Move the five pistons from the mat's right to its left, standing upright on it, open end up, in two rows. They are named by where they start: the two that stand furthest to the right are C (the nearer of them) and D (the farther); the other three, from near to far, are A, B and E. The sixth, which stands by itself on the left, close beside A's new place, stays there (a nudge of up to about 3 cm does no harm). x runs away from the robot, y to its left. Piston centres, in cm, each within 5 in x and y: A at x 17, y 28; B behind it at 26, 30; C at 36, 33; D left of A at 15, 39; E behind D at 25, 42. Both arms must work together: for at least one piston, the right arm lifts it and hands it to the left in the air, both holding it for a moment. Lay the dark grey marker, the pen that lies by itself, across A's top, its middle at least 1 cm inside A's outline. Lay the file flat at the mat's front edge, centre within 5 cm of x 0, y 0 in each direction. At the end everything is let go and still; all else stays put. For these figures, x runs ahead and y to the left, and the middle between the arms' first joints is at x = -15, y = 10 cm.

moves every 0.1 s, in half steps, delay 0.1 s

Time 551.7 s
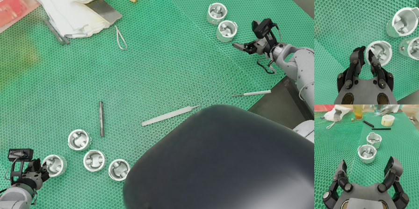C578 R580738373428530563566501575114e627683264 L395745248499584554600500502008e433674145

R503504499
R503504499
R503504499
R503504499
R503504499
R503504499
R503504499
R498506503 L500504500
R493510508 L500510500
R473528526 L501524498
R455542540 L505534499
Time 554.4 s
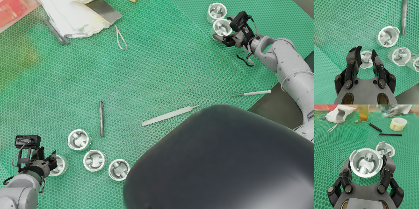C578 R557738377425532558561500579084e621686272 L405737259499584554600501501027e433677151

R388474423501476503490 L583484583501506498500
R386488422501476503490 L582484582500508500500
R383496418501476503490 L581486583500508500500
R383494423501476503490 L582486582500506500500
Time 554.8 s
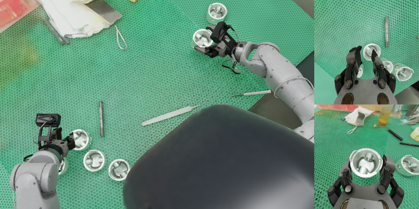C578 R536734362417532545547500588084e621687268 L420734276501584555600500498027e436685164

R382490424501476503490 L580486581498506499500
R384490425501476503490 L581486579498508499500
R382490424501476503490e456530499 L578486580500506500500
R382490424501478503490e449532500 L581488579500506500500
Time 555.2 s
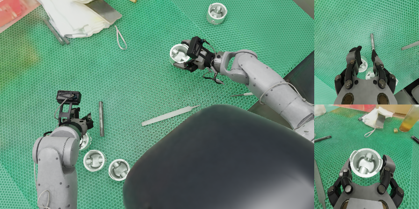C578 R514735347410533530532500595084e615691269 L436730292503584555600500494027e440689180

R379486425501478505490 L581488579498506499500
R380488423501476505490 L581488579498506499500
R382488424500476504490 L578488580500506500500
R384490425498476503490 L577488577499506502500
